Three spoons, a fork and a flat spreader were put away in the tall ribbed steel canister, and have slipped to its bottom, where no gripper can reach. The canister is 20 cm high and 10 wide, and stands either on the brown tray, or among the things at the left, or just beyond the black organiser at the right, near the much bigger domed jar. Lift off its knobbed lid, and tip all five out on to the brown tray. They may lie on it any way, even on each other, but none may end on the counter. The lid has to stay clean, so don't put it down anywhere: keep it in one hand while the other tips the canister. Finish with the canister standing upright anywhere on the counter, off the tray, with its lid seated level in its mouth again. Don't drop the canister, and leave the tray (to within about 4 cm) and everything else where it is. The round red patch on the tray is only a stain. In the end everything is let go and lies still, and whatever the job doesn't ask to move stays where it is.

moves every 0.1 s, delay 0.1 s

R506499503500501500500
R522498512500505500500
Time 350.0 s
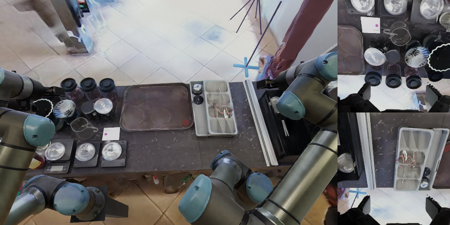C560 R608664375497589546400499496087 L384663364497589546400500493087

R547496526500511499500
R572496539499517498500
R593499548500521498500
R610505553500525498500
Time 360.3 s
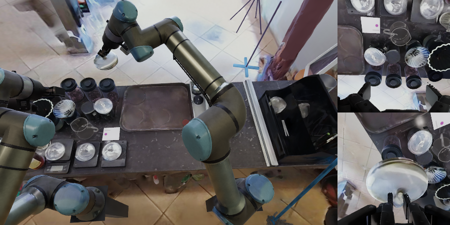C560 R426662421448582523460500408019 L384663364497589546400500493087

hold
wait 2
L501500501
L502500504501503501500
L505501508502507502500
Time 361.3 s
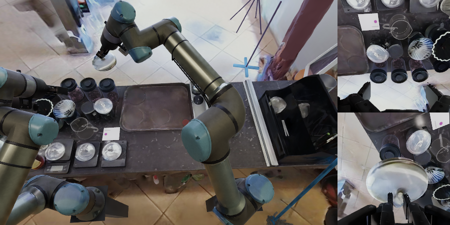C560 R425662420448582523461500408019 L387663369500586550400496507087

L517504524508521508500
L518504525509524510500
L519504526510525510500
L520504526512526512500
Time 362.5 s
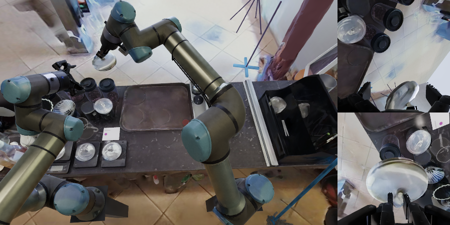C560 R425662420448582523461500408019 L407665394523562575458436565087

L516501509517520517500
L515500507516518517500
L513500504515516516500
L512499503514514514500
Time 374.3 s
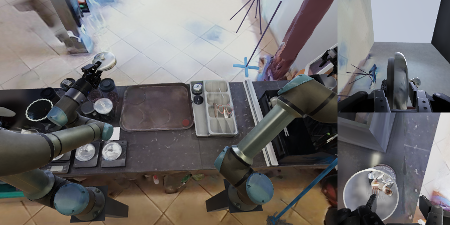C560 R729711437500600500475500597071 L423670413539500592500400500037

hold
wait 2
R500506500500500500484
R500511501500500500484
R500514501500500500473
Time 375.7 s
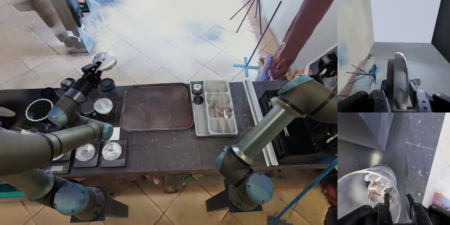C560 R730723437500600500475500597026 L423670413539500592500400500037

R499510501
R500507500
R500507500
R500505500
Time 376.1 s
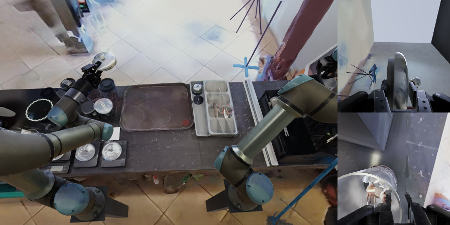C560 R729727437499600500475500597023 L423670413539500592500400500037

R500503500
R500502500500500499477
R500500500500500499477
R500499500500500500478
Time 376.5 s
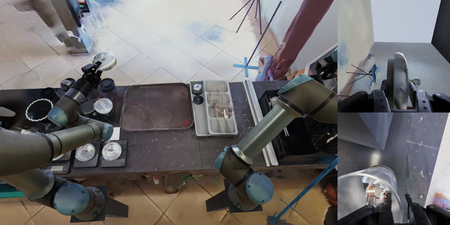C560 R729728437500600500475500597015 L423670413539500592500400500037

R500496501501500500493
R501497501
hold
R501491499
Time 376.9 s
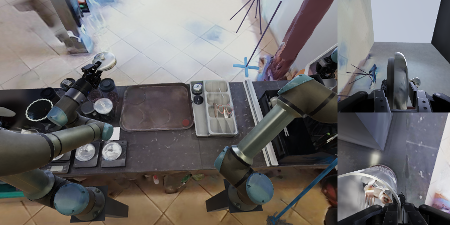C560 R729728437499600500475500597005 L423670413539500592500400500037

R501484500
R500471500
R500464500502499500496
R500457500508497503496
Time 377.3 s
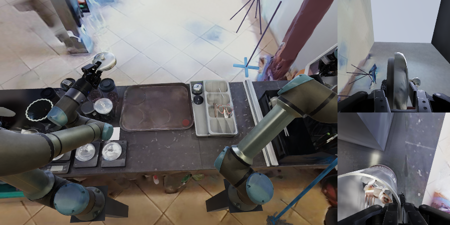C560 R729721437500600500475500597005 L423670413539500592500400500037

R500452501513495505496
R500450501517494507496
R499450502518493507496
R499451502520493507496
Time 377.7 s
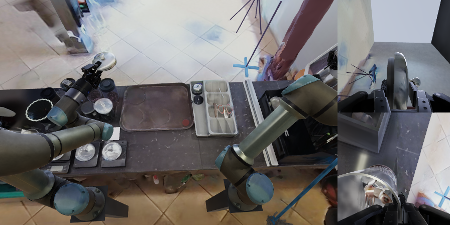C560 R729705438493598516469483594005 L423670413539500592500400500037

R500451502520493506496
R499453501519493506496
R499456501517493506496
R499461501515494506496
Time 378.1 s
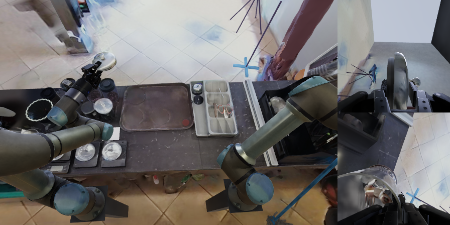C560 R729687438482591538464458583005 L423670413539500592500400500037

R500466501513495505496
R500477501509497503496
R501484501507498502496
R500495501503499502496
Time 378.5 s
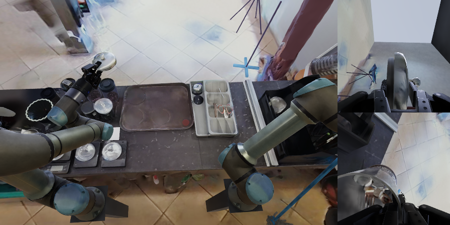C560 R729676439475583549462445574005 L423670413539500592500400500037

R500496500
hold
R501503501
R501503501
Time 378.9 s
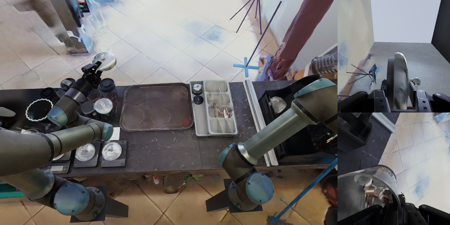C560 R729674438473582551462443573005 L423670413539500592500400500037

R500503501
hold
hold
hold
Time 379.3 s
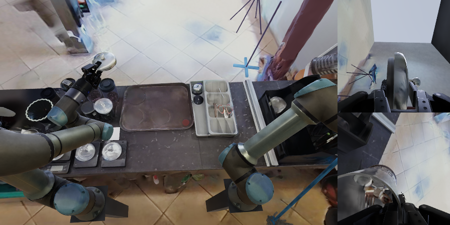C560 R729675439473582551462443573005 L423670413539500592500400500037

hold
R490500507500498500496
R462503525500492500496
R421507549500483500496
R378511566501475501496
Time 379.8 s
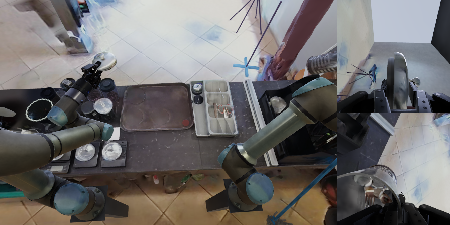C560 R717676446468582548456443569005 L423670413539500592500400500037

R411507546501482501496
R391509545500479502496
R364511545500474501496
R377511539500477501496
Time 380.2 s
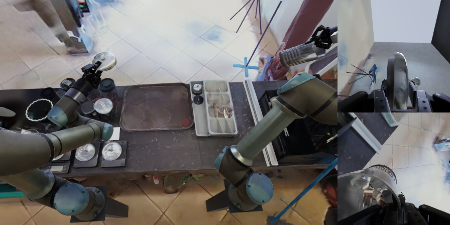C560 R682680462457581539442441556005 L423670413539500592500400500037

R375509526501477501496
R362510518501475501496
R374510515500477502496
R388508503500480502496
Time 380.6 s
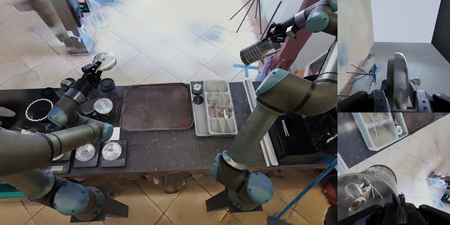C560 R630684472445580524428440534005 L423670413539500592500400500037

R393509495500480502496
R374512491500477502496
R422505490501486501496
R466502494500494500496
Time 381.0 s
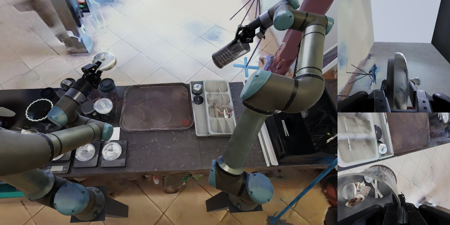C560 R592687471439578509423438516005 L423670413539500592500400500037

R492500498
hold
hold
hold
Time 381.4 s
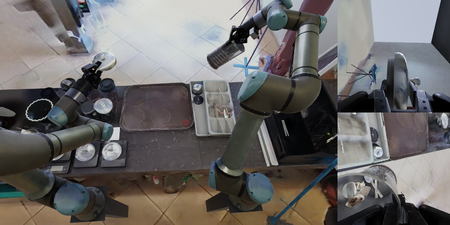C560 R587687470439579508423438513005 L423670413539500592500400500037

R484503497500497501496
R441506487500489501496
R383511469500477503496
R334512444500467504496
R383508456500476503496
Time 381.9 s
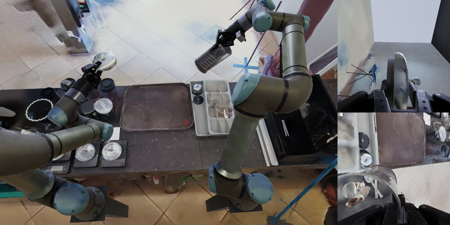C560 R560691462436577496423436499005 L423670413539500592500400500037

R374510437500474503496
R363512412501469504496
R377510420500473504496
R397508414500474504496
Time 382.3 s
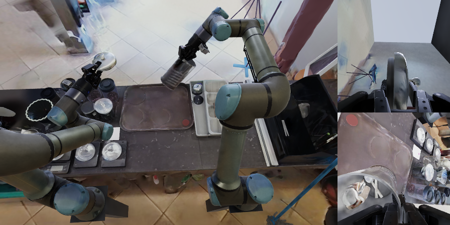C560 R510696435439574472432433472005 L423670413539500592500400500037

R407509406499474503496
R417509414499477503496
R446505434500484502496
R468503457500490502496
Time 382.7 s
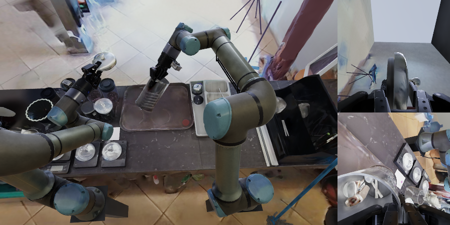C560 R480699405447571454445430455005 L423670413539500592500400500037

R472502463500491501496
R494498492
R500498500
hold
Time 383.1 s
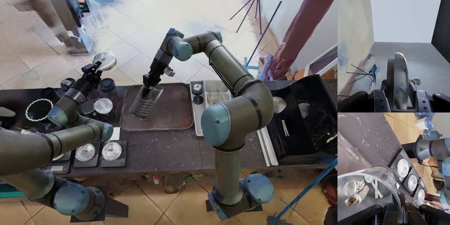C560 R473700395450571450449429450005 L423670413539500592500400500037

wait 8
R500502499497500503496
R500505499495500506496
R500511500491500510496
R500516501488500512496
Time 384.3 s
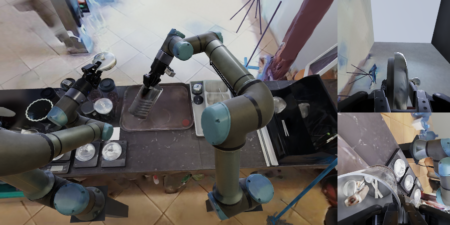C560 R473700395447567448453425453005 L423670413539500592500400500037

R500517501486500513496
R500516501486501514496
R500516501487501514496
R500516501487500514496
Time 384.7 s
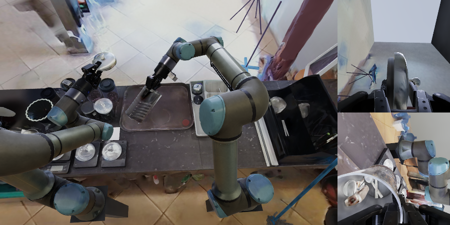C560 R472705395438548438466412466005 L423670413539500592500400500037

R500512501492500508496
R501510501492500508496
R501510500492501508496
R501510501491500509496
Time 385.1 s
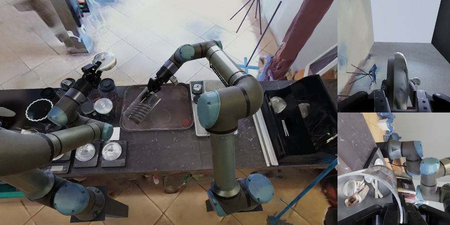C560 R472709394433532433478405477005 L423670413539500592500400500037

R500510501492500508496
R500510502492500508496
R501511501492501508496
R501509502494501506496
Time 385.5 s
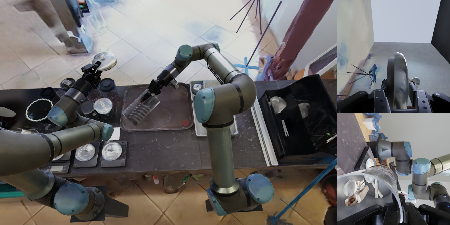C560 R472712394430517431488402487005 L423670413539500592500400500037

R501508501494500506496
R500507501493500507496
R501508501492500507496
R501507501493500506496
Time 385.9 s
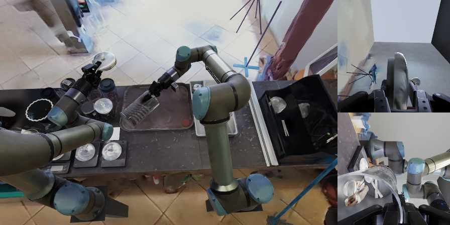C560 R472714394429506430496400495005 L423670413539500592500400500037

R501505501492500507496
R501504501491500509496
R501501501490500510496
R501500501491500510496
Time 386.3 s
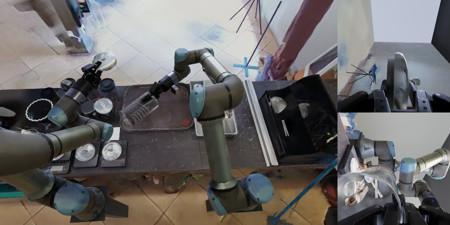C560 R472715395429492430506400506005 L423670413539500592500400500037

R501498500491500509496
R500498500492500508496
R500497500492500507496
R500496500492500508496
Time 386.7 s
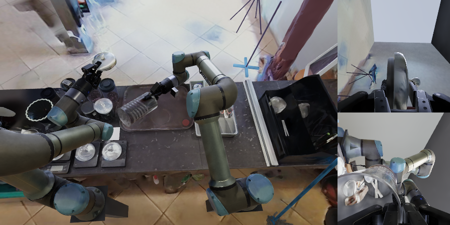C560 R472713395431477432517403516005 L423670413539500592500400500037

R501497499491500508496
R501497500492500508496
R501497500493500507496
R501497500494500507496
